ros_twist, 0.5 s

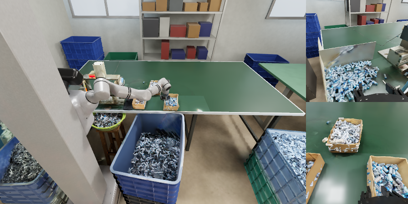R 423 -605 75, 57 -5 -82, 3 -100 8, 33. L 332 412 178, 74 -33 -59, -40 -92 2, 64. Camera -673 -540 876, 80 3 -61, 4 -100 0

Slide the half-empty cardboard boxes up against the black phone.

right_twist: {linear: {x: 0.022, y: 0.006, z: -0.031}, angular: {x: 0.00, y: 0.00, z: -0.02}}
right_gripper: {position: 0.018}
left_twist: {linear: {x: 0.000, y: 0.000, z: 0.000}, angular: {x: 0.00, y: 0.00, z: 0.00}}
left_gripper: {position: 0.064}
